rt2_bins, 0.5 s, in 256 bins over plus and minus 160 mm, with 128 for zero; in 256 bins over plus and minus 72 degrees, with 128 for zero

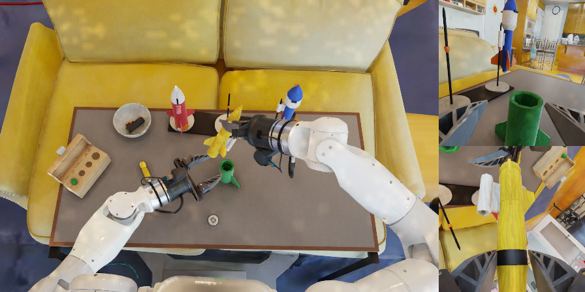R 468 -20 536, 44 69 -58, -40 73 56, 30. L 429 23 315, 54 -84 -7, -84 -54 8, 62. Camera -14 3 1459, 41 0 -91, 5 -100 2

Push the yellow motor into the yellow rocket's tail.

0 128 128 128 128 128 128 255 120 172 116 145 153 178 90
